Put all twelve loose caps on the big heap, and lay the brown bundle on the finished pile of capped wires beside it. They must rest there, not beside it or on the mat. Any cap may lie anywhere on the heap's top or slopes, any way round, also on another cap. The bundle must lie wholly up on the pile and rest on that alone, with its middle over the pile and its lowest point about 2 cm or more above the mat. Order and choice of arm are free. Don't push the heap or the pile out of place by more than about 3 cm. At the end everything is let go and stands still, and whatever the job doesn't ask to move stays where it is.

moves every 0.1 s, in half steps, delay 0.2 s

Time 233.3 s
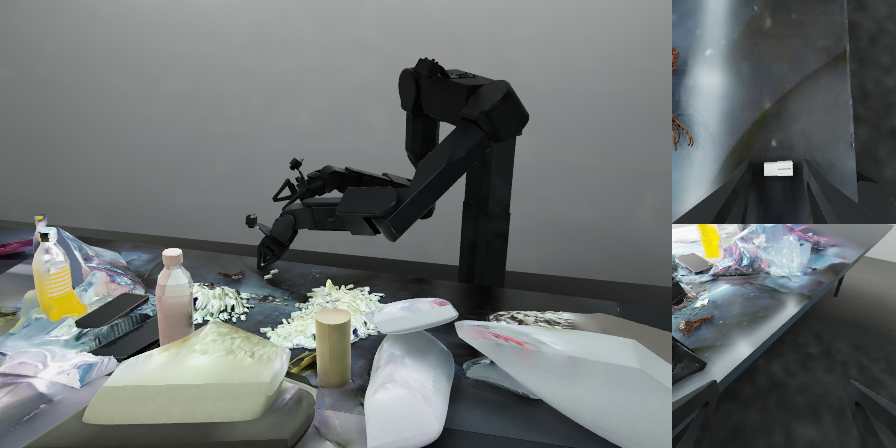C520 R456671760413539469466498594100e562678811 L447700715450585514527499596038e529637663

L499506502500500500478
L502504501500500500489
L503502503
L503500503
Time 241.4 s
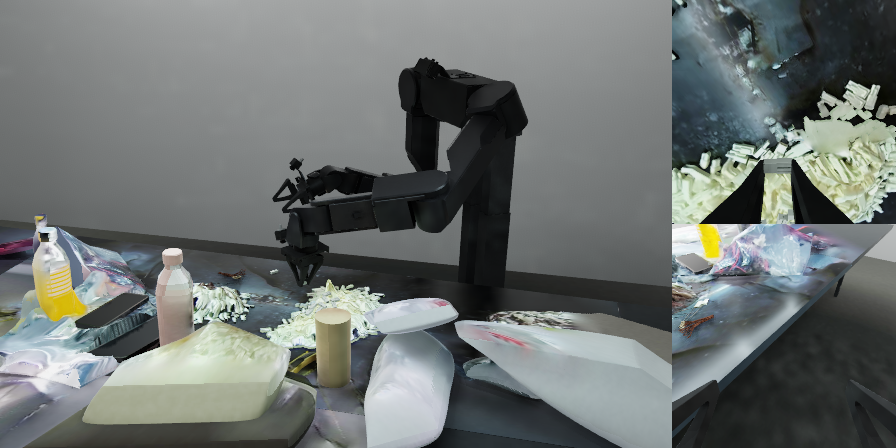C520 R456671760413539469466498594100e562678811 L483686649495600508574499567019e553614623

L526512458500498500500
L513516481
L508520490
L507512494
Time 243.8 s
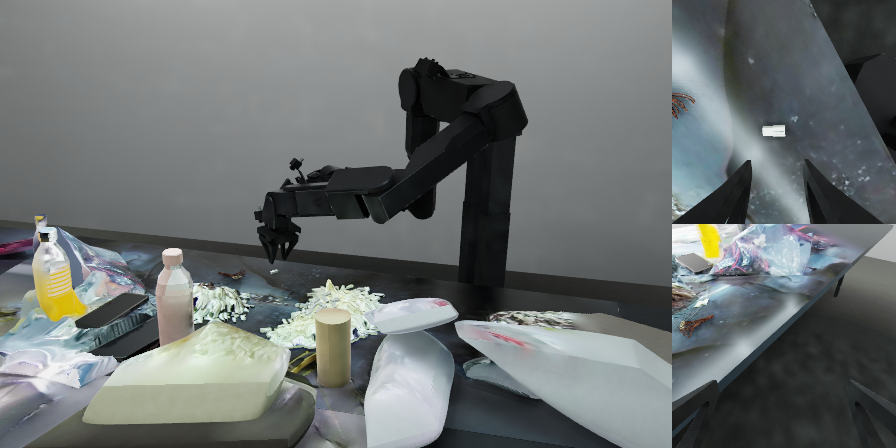C520 R456671760413539469466498594100e562678811 L457693708491599513579499561038e524622657

L502540490
L503524492
L501512496
L501506496
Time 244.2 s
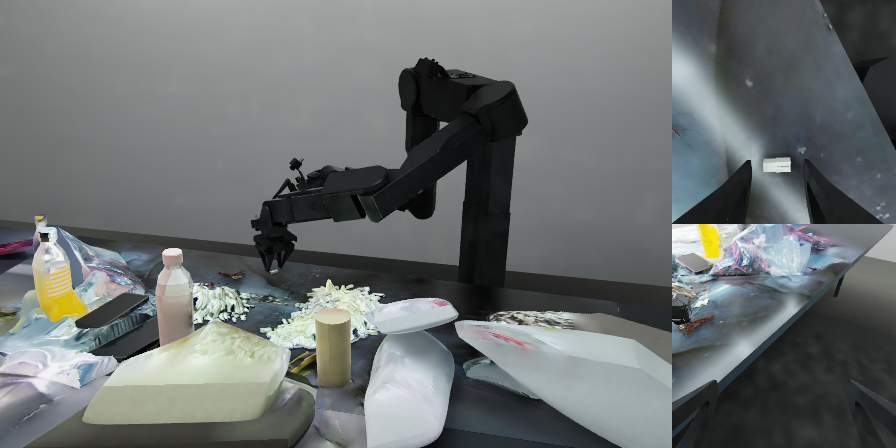C520 R456671760413539469466498594100e562678811 L456700707492599511578499563038e522623662

L501504498
hold
hold
hold
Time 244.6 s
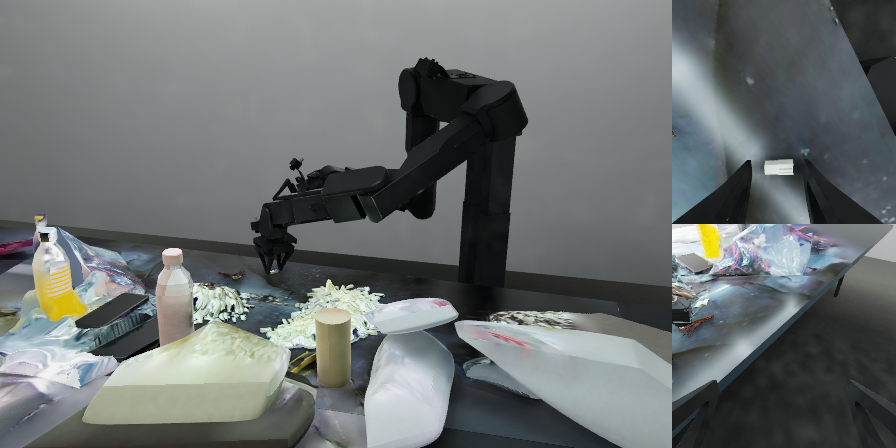C520 R456671760413539469466498594100e562678811 L456700706492599511578499563038e522623663

hold
L501504503500502500478
L502506501500502500478
L502504501500500500489
hold
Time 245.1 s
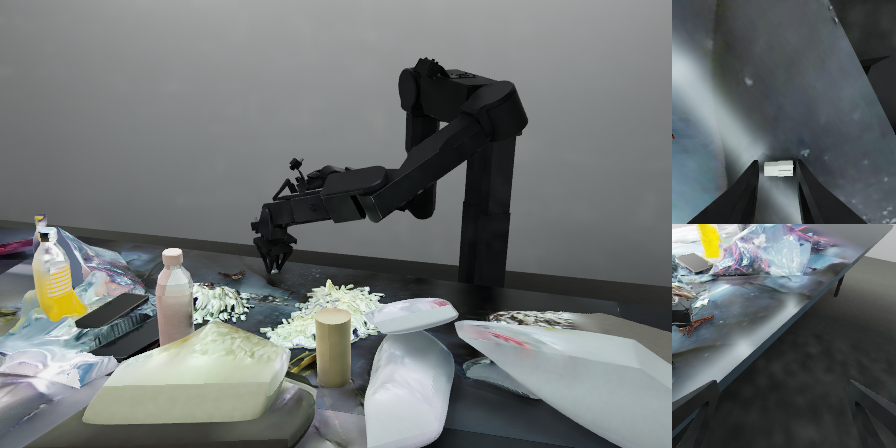C520 R456671760413539469466498594100e562678811 L456701706492599511578500562019e521623663

L502500501
L502496501
L507480492
L511464483
L522450451502498501500
L533442423
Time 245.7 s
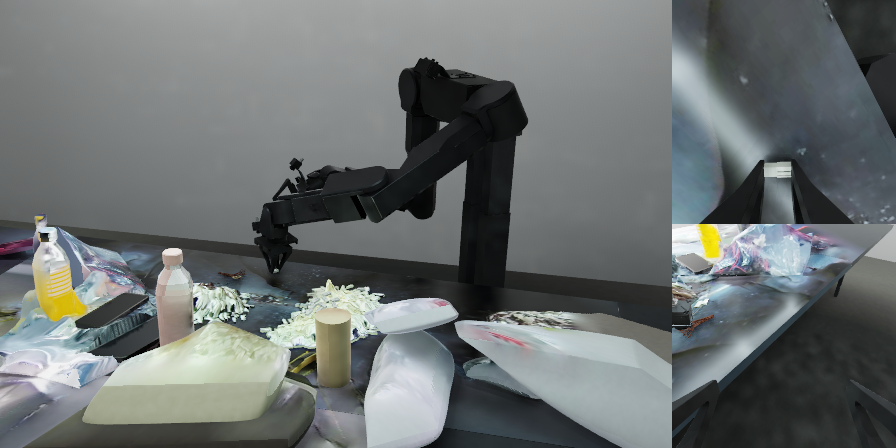C520 R456671760413539469466498594100e562678811 L458700706493599510579499561019e524623659

L543440394501498503500
L550438386499498502500
L553442385
L555446386500498504500
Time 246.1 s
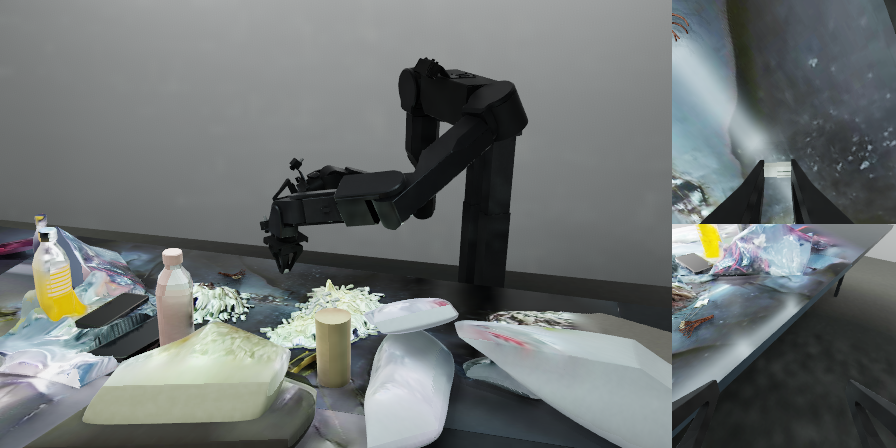C520 R456671760413539469466498594100e562678811 L468692686495599509577498564019e534620642

L557452380
L559456379501498503500
L551466389499496502500
L543474401
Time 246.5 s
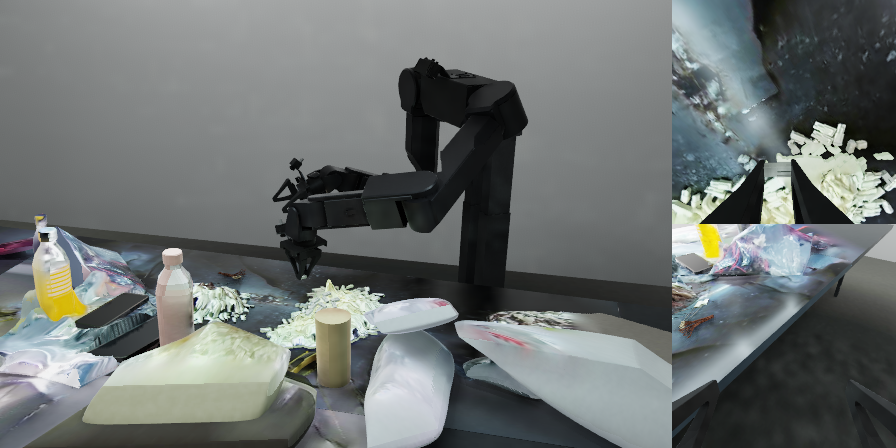C520 R456671760413539469466498594100e562678811 L482687661496600508576498565019e549615626

L527490433
L515504454499496504500
L505508476
L502510488
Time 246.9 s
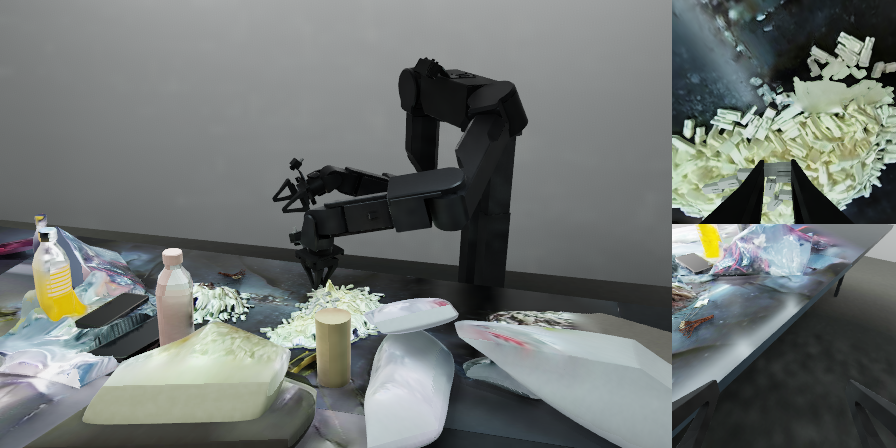C520 R456671760413539469466498594100e562678811 L488686648495600508575499566019e558611619

L502506490
L500500494
L500498496
L500498496
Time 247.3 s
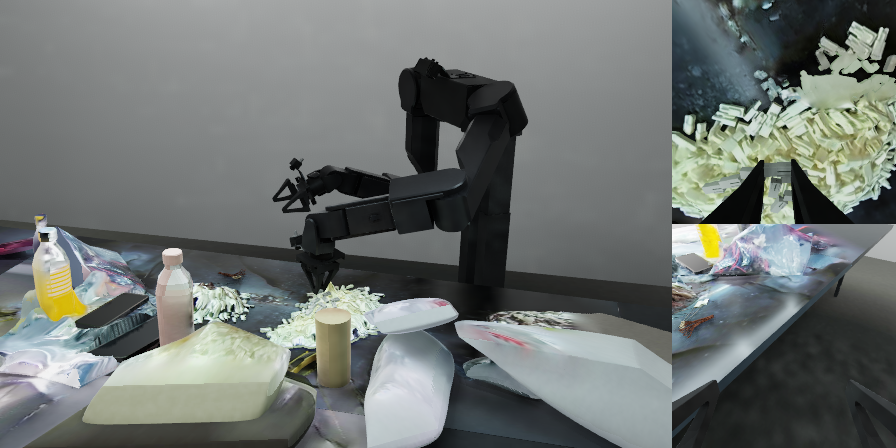C520 R456671760413539469466498594100e562678811 L489687646494600507575499566019e559612618

L500496496
L500496496
L500498496
L500498496
L500498496
L500498496
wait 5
L500496500500500500514
L500494500500500500514
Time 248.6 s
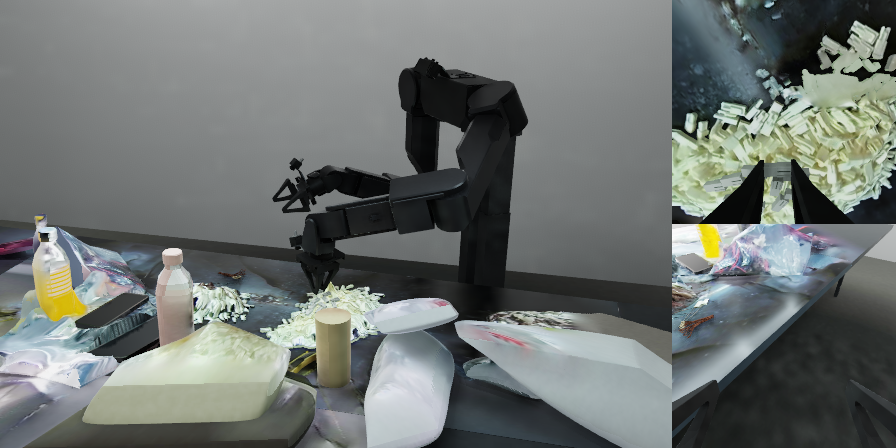C520 R456671760413539469466498594100e562678811 L489687646494600507575499566019e559612618

L507478511500508500508
L513464522500516500500
L532464552497532501500
L544468578497542501500
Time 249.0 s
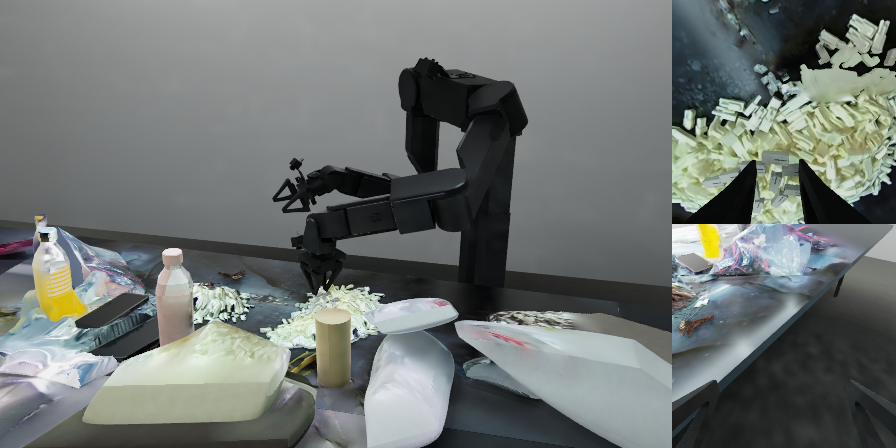C520 R456671760413539469466498594100e562678811 L491686646496600507577499564031e560611618

L562486599497552501500
L573498603496554499500
L580514608497554497500
L584530608497558497500
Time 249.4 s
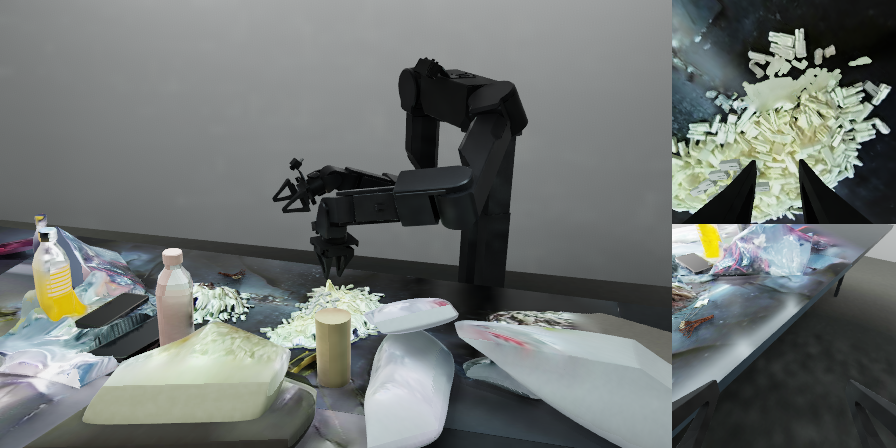C520 R456671760413539469466498594100e562678811 L500681660496600505592502538031e562611617

L573546597498556493500
L554552586500552496500
L532552557499542497500
L524550534500536496500
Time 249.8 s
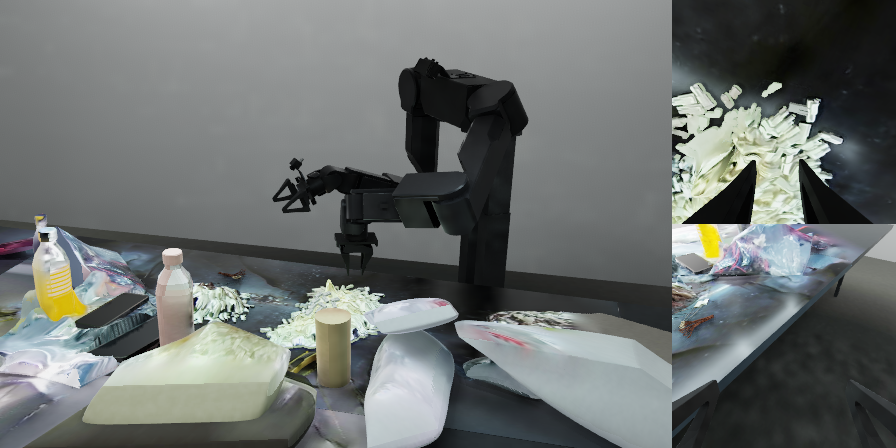C520 R456671760413539469466498594100e562678811 L512688673499600500600501507031e560614619

L512536519500518496500
L503524510
L504514508
L504508508
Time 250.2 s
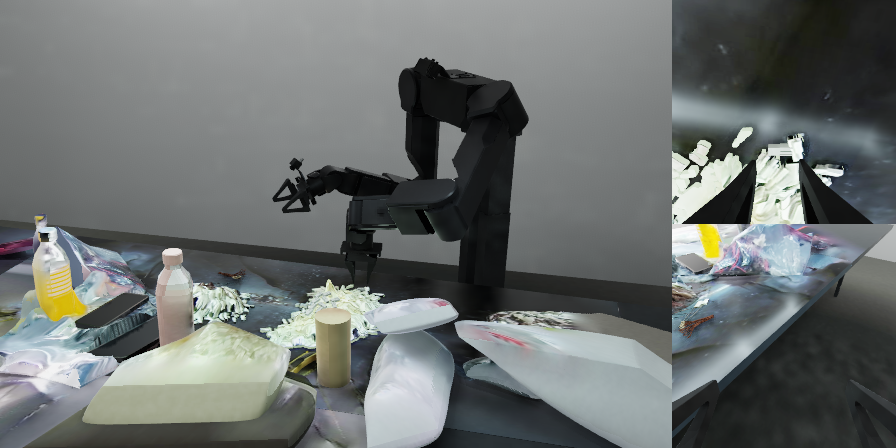C520 R456671760413539469466498594100e562678811 L515696678500600500599500488031e557619622

L505506510
L505506510
L505504510
L504504508
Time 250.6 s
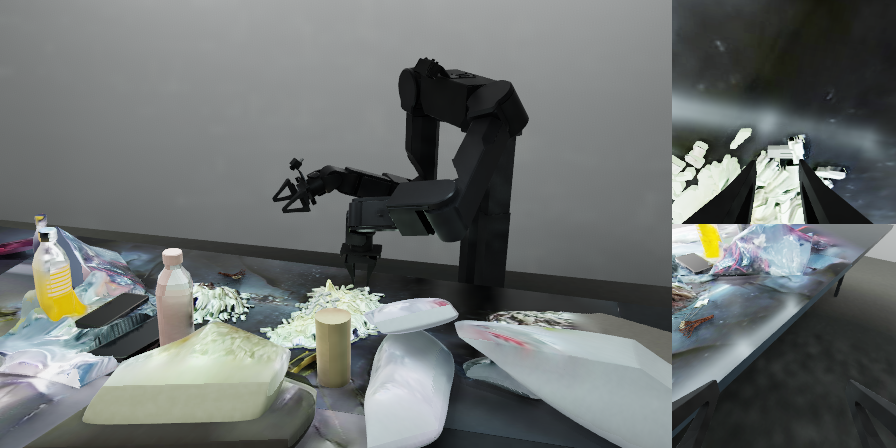C520 R456671760413539469466498594100e562678811 L515697678500600499599500488031e556620623

L500502504
hold
hold
hold
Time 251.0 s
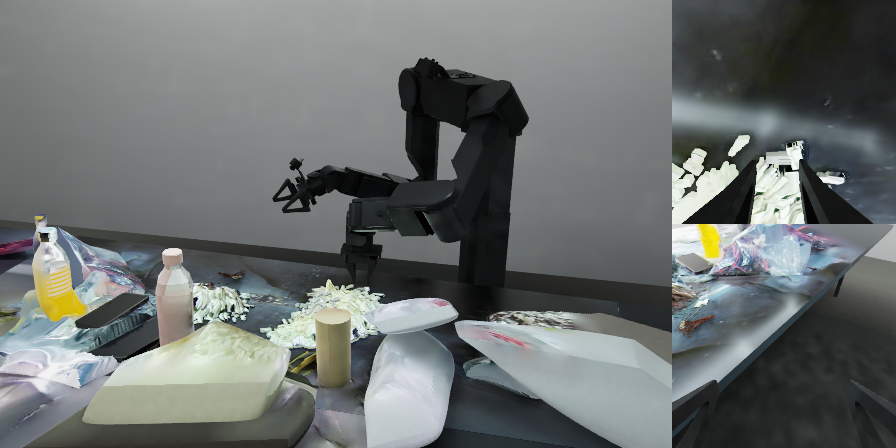C520 R456671760413539469466498594100e562678811 L515697679500600500599500487031e556620623

hold
L502506501
L501512503
L503514503
L501512503
L498508499
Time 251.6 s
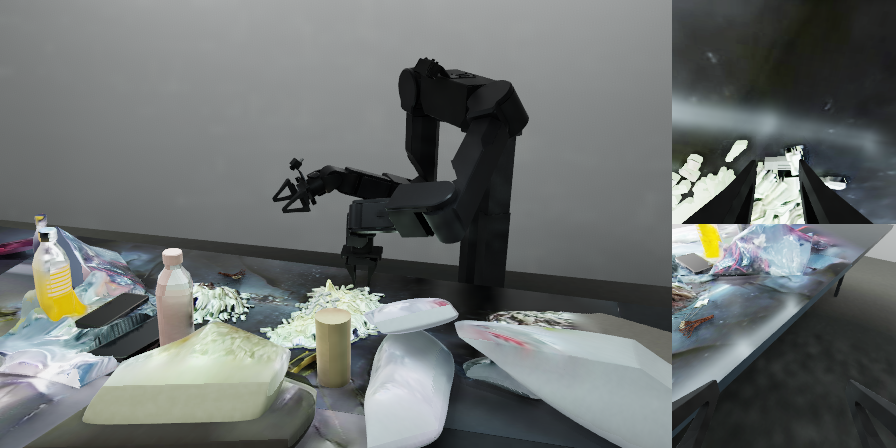C520 R456671760413539469466498594100e562678811 L516699680501600500599499487031e556621623

L498506499
hold
hold
hold
